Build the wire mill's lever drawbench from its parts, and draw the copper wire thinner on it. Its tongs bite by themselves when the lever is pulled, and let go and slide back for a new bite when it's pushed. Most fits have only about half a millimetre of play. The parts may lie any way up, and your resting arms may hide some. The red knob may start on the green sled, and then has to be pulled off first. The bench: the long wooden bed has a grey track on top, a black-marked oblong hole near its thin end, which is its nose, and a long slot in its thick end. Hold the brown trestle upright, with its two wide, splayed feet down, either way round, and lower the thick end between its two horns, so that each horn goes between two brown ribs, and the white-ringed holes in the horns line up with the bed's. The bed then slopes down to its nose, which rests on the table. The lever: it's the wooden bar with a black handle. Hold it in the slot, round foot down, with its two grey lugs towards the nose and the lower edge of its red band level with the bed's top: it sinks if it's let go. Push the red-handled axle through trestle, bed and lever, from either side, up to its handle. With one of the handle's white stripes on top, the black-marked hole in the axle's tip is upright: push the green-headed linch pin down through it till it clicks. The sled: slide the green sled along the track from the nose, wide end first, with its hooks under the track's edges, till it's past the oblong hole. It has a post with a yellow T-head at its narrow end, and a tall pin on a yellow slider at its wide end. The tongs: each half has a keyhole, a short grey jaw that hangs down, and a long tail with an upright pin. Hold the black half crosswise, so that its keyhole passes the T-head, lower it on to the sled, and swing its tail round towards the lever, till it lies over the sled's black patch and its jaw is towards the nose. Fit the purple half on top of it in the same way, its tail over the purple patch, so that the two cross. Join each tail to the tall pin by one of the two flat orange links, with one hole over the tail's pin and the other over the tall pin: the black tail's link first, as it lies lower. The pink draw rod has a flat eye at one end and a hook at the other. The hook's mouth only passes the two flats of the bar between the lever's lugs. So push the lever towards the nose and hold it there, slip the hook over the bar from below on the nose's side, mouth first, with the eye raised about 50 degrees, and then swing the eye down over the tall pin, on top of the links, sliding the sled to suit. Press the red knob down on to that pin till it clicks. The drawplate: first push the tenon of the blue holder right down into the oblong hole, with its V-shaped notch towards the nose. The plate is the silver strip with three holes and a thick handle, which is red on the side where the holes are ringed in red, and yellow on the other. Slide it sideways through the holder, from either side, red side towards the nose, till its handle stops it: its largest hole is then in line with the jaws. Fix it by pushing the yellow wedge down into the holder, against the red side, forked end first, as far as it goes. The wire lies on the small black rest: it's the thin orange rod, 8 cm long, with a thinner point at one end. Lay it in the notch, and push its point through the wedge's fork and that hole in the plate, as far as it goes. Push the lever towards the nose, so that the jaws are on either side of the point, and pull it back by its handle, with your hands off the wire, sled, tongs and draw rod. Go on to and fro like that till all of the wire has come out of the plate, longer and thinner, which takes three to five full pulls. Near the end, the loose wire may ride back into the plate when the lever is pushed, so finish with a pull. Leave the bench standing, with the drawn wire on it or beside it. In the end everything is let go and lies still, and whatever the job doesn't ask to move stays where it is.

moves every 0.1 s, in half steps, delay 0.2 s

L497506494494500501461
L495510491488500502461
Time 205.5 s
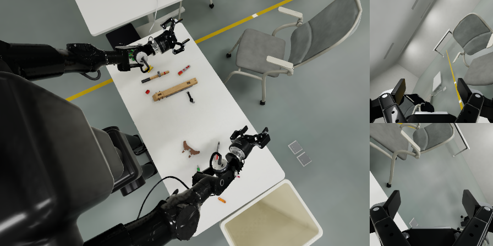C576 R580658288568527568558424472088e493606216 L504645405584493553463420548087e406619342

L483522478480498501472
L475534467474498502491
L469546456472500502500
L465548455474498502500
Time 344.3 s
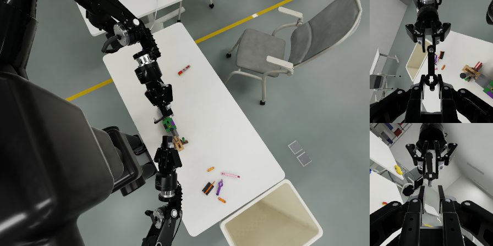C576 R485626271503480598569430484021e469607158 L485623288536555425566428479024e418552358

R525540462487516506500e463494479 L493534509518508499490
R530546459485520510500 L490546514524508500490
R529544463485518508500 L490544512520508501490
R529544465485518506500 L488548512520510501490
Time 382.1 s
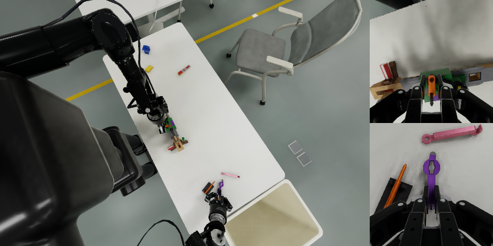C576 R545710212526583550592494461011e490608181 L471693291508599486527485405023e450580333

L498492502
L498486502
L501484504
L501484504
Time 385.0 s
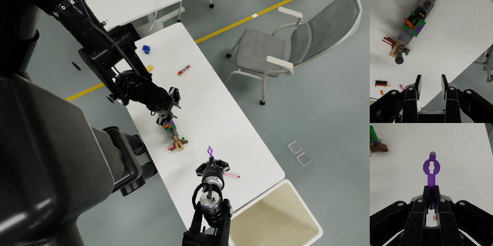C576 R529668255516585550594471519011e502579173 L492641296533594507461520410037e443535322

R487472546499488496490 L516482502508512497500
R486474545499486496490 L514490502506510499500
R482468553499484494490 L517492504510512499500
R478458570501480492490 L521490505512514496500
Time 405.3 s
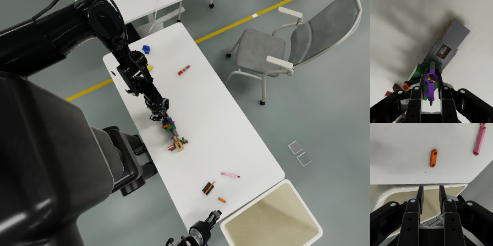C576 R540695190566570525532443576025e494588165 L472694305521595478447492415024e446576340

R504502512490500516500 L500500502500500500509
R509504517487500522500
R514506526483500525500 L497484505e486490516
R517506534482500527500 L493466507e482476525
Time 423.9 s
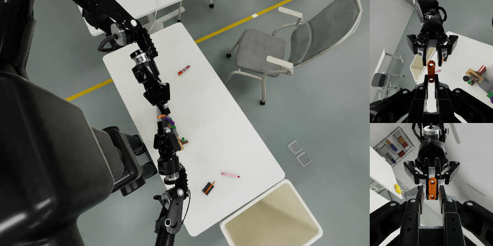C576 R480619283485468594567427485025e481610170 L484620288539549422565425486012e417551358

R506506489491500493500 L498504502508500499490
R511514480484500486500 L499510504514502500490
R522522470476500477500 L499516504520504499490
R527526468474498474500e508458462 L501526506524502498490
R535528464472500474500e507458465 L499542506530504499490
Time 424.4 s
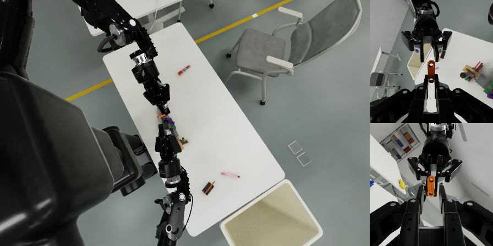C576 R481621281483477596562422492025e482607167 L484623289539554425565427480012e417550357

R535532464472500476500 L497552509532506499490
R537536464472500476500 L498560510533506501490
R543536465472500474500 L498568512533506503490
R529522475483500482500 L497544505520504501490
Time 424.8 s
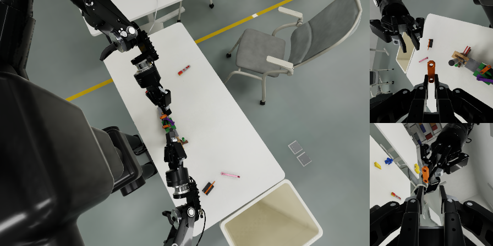C576 R485627275480496598549413507025e484599161 L485631291538567436564431466012e420548355

R529520477485502484500 L496544503518506501490
R536530472479502483500 L498560510523506503490
R533524477481502485500 L497552507519504503490e529520490
R537524476483502482500 L497554507521504503490
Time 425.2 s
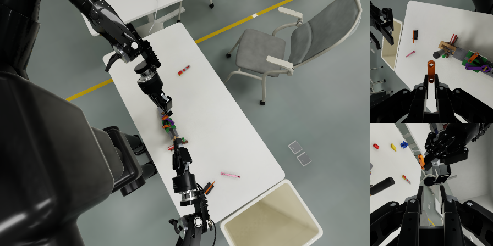C576 R492635269481516597535409522025e485592158 L484644294535580451564441450012e427549352

R540534472479502481500 L498564510525506502490
R539530474481502483500 L495558507521506505490
R540532472481502483500 L497558505519506505490
R550538468479504479500 L499566506523506505490
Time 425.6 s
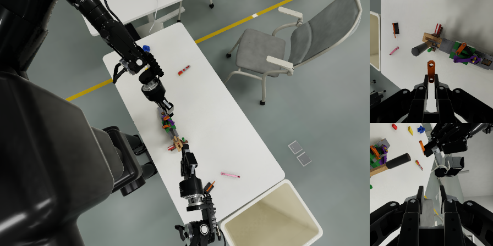C576 R499641264485531594525409534025e487588157 L484656296533587464563451439012e435553348

R541530474483504484500 L496552503517506506490
R539530474483504484500 L496544499515506504490
R548540469479504481500 L499548504519506503490
R543532473481504485500 L496542499515506506490
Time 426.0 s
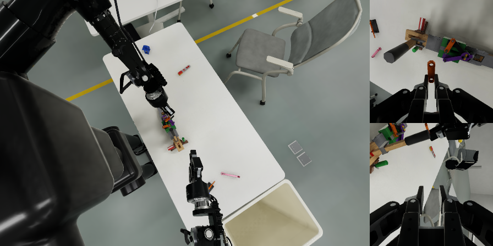C576 R506647259490543590516412544025e487586157 L484666298529592474562461432012e442557343

R543532475481504485500 L498534498513506504490
R548538471479506481500 L500534500515504504490e518530483
R541532474483506484500 L500530498511504504490e512530488
R539534476483504484500 L499526494507502503490
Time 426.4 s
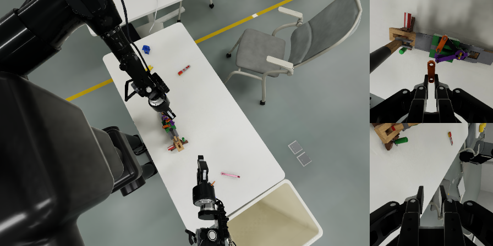C576 R516656253500557582506418557025e488585157 L484675299526596486561472425012e447562337

R548542471479506481500 L498524498510502502490
R541532478483506484500 L498520498509504503490
R539532478486506486500 L499516496507504503490
R546540473481506483500 L500516500507502503490
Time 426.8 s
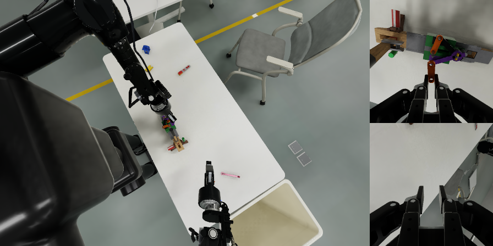C576 R525664247511567573498426568025e489586158 L484680300524597492560479423012e450567334

R537534478483506484500 L499512496
R537532480485506484500 L498508498
R545540475481508481500 L498506500502500502490
R537532480485508484500 L500504500
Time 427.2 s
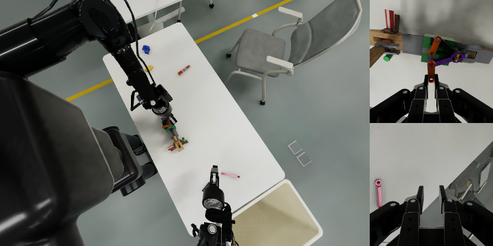C576 R533671242522574564493436576025e489588160 L484683299522597495559483421012e452569331

R536530482485508484500
R544540473481510481500
R530530483486506486500 Le497506509
R532530485485508484500 Le497506509
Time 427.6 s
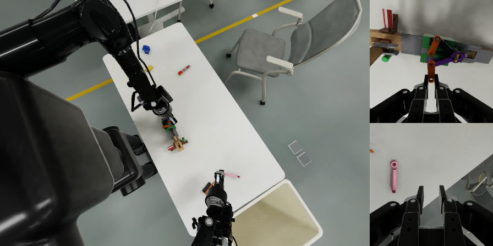C576 R542679236536577552490447584025e490591162 L484684300522598496559484421012e452569331

R547536477482512476500
R526526488490508485500
R521524491490508487500
R530526483485510482500
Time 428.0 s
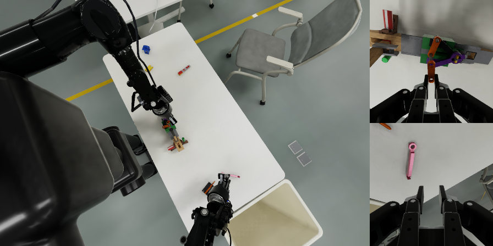C576 R550685232549577541490459591025e490596166 L484684299522598496559484421012e452570331

R521524489488508486500
R517520493490508485500
R521518491490508485500
R516518496492508487500
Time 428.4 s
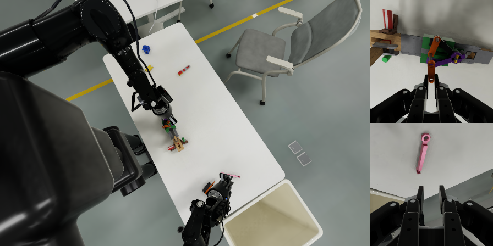C576 R555689229559575532491467594025e490600170 L484684299522598496559484421012e452570332

R514512496492506489500
R504508499495502495500
R506506499497504492500
R510506497494506489500
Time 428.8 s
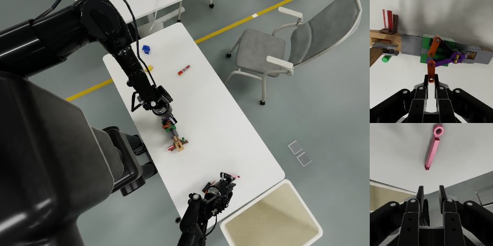C576 R559693226567570523494475597025e490604174 L484684299522598496559484421012e451570332

R508510497493506491500
R508510497495506491500
R510508497494506489500
R502506500497504494500
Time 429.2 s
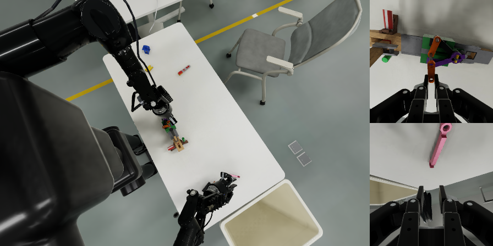C576 R561694225573566517496479598025e489607177 L484684299522598496559484421012e451570332

R499502504
hold
hold
L500502498
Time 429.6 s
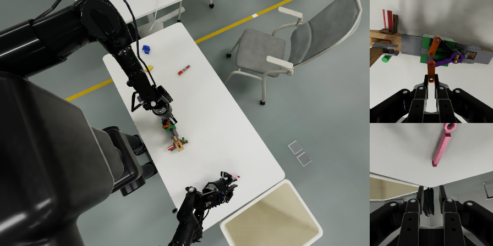C576 R562695224576564514498481598025e488609180 L484684299522598496559484421012e452570332

L498504498502502500490
L500506498
L500506500504504499490
L500506500
L500506500
L502506500
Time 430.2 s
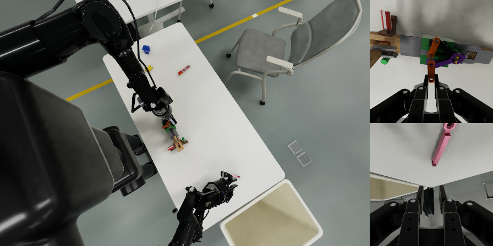C576 R562695224576564514498481598025e488609180 L484685299522598497558485420012e452571331

L500506500
L502506498
L502506498
L502508498500498500490
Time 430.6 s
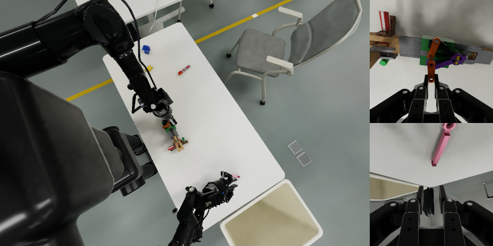C576 R562695225576564514498481598025e488609180 L484686299522598498557485419012e452571330

L500508498500494500490
L500506498498488502490
L500504498498486502490
L500504498498484502490
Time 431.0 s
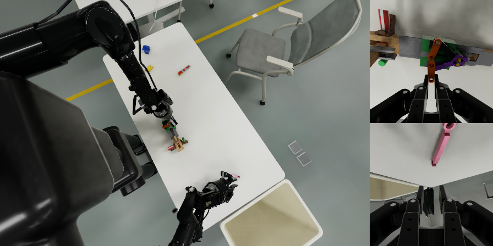C576 R562695225576564514498481598025e488609180 L484687299521598498560485421012e452573330

L500504498498484502490
L500504500498484502490
L498504500500482502490
L498502500500490502490
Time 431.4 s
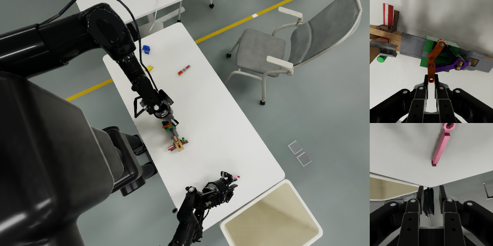C576 R562695225576564514498481598025e488609180 L484688298520598499567486427012e452574330

hold
hold
hold
hold
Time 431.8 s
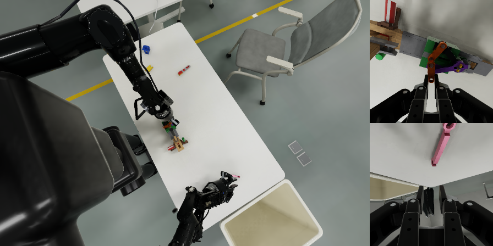C576 R562695225576564514498481598025e488609180 L484688298519598500572486432012e452575330

L500502500
hold
L498504498
L498504500500502500490
L500506500
L500508500502504500490
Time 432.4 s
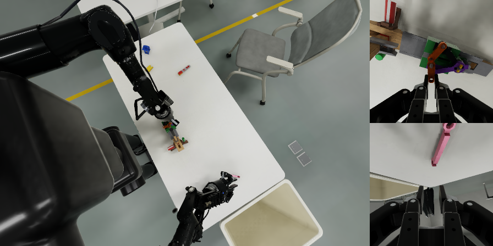C576 R562695225576564514498481598025e488609180 L484688298519598500572486432012e452576330

L500508498
L500508498
L502508498
L500506498
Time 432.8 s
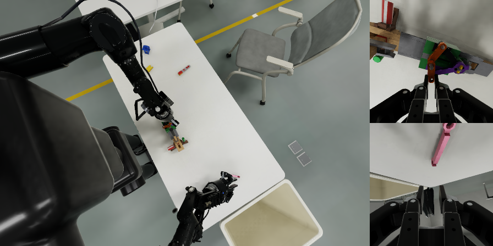C576 R562695225576564514498481598025e488609180 L484690298519598501571487431012e453577329

L502506500
L502506502
L502504500
hold
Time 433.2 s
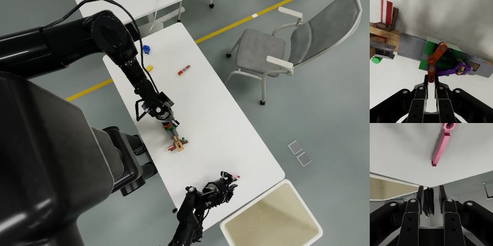C576 R562695225576564514498481598025e488609180 L484691298519598501571487431012e453577329

hold
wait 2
R498504502497500505500 L500502500500500500514
R495508505493500509500 L500502500500500500511
R490514514490500516500 L500500500500500500508
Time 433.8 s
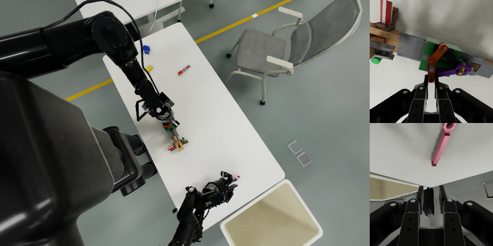C576 R562695225576564514498481598025e488609180 L485691298519598501571487431012e453578328

R485520519487500520500
R487520522489500518500 L496482501
R491520520490500516500 L492464501
R494520515492500515500 L492442503
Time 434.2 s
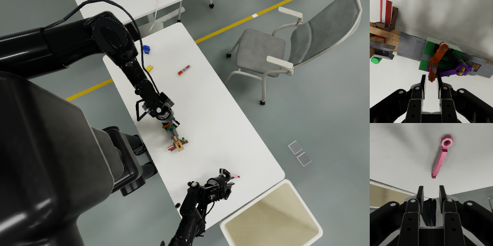C576 R559698226568573509500488599025e490608183 L485691298519598501571487431022e453578328

R496516513494500513500 L492430503
R499510508495500507500 L497446505
R501510506495500507500 L499444508499490496500
R501514504495500509500 L493434507495482497500e487434508
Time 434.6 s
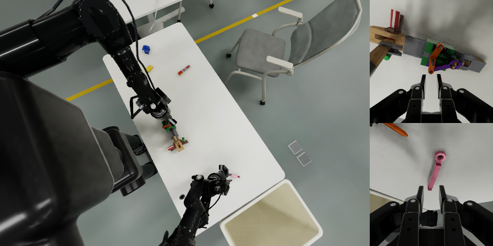C576 R557702229560580504501494600025e492609189 L482682298518598500571487431022e452570331

R503506504 L499452506497488496500e493444495
R501506504499500504500e510492515 L510458515499482496500
R500508502497500505500e511492519 L506452513493470497500
R507502503 L511444519491464495500
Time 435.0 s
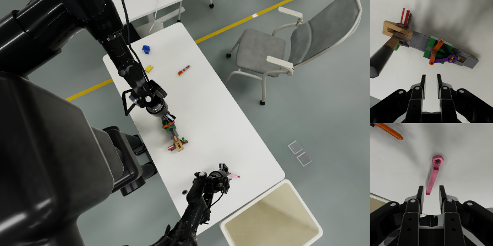C576 R557705230555583502501497600025e493609193 L481671299519598500577485438022e449559333

R503502504498500502500 L511444523493464495500e475450512
L514444524493464495500e476446504
L518440526493466495500
L520442527491464495500
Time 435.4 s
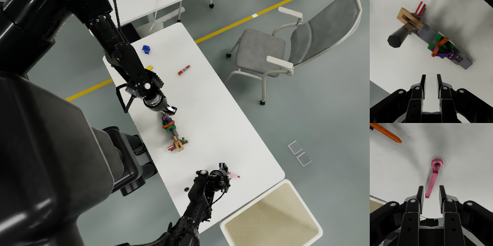C576 R557705231554584501501499600025e494608195 L482662301521598499589481458022e445553336

L518446528491464495500
L519448530491464495500e472456502
L518450528491464495500e475454494
L524448527493466495500
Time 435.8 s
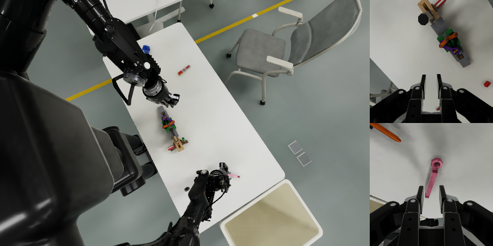C576 R557705231554584500501499600025e494608196 L485651306523597499596477482022e439546340

L522452527491464495500
L515470518493478497500
Re509490503 L510476515493480497500e488472486
Re509490503 L510474515493476497500e489468481
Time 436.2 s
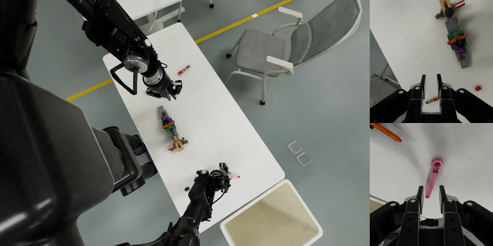C576 R557705231554584500501499600025e494608196 L489641312526597499596475510022e434539340

R506496499 L516472514497480496500
R503498495 L512478512495480497500
R499502496 L508482511493480497500
L507482509493482497500e494478485
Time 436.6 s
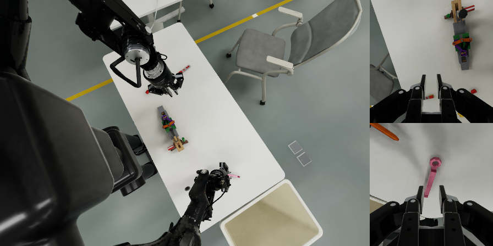C576 R557705231554584501501499600025e495607196 L491637315527596499593474525022e432535338

L507484507496484499500e496474476
L509482507497484496500
L507486507493480497500
L503486508492478499500
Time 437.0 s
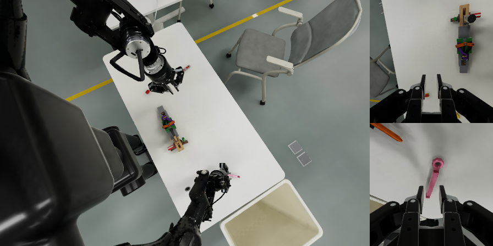C576 R557706230554584500501499600025e495607196 L492635316528596498589475537022e431532337

L503490504496486499500e497484482
Re507492503 L502496502e503484479
Re507492503 L502496500
R502496500
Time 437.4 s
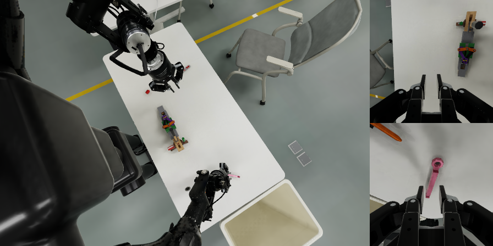C576 R557706231553584500501499600025e495607196 L493632318530595498583475550022e429531337

hold
R497502496
hold
hold
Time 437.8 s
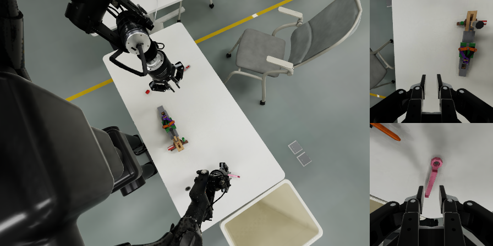C576 R557705231554584500501499600025e496606197 L493632318530595498583475549022e430530336

hold
hold
R502504502
R505510503
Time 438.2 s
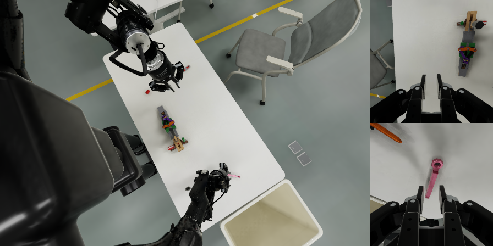C576 R557705231554584500501499600025e496606197 L493632318530595498583475549022e430530336

R503514508
R503514508
R503512506
R505510503
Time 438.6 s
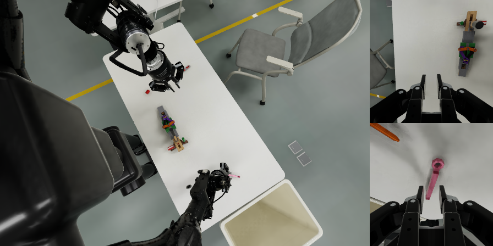C576 R558707231554584500501499600025e495607199 L493632318530595498583475549022e430530336

R505512505
R505512505
R501508506
R501508504
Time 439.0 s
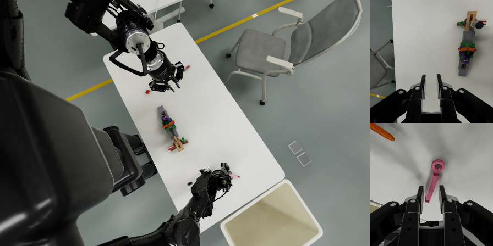C576 R560709231554584500501499600025e494608202 L493632318530595498583475549022e430530336

R505512503
R501510504
R499506504
R502504498
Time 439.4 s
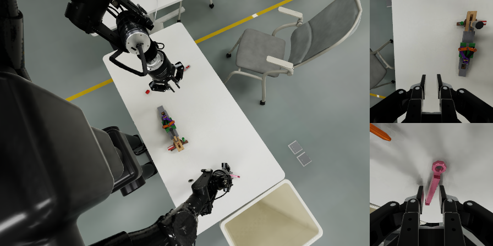C576 R561711231554584500501499600025e492610206 L493632318530595498583475549022e430530336

R502504498
hold
R497502505
R499500504
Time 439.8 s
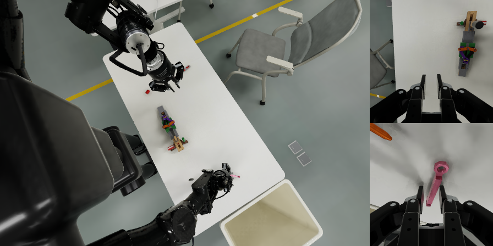C576 R562712230554584500502499600025e492610208 L493632318530595498583475549022e430530336

hold
R498500502500498500475
R498502500500498500475
R500500498500500500486
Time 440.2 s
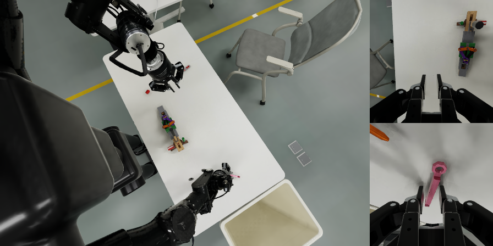C576 R561712231554584501501499600020e492610208 L493632318530595498583475549022e430530336

R499500496500500500493
R500500498500500500493
R500500498500500500493
hold
